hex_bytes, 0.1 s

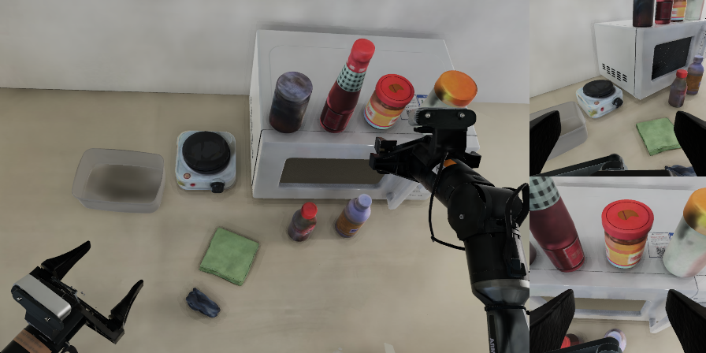R 287 537 371, -4 60 80, 100 -1 6, 82. L -179 654 183, 51 19 84, 84 6 -53, 99. Camera 881, 9 87 48, 100 -10 0

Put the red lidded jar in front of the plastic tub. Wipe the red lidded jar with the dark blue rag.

8948148248107C28042D17B084184A7997B9810000
